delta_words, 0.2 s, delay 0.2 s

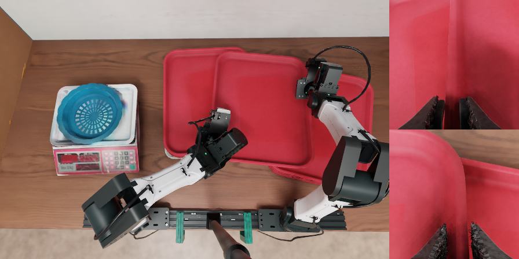R 391 799 437, 17 72 67, 98 -15 -9, 16. L 42 772 278, 0 57 82, 97 19 -13, 12. Camera 916, -2 95 31, 100 2 0

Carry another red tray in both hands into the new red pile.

R right 70 up 34 near 19 tipaway 5 cw 2 tipright 2 close 16 L right 67 up 13 near 3 tipaway 3 cw 1 close 12
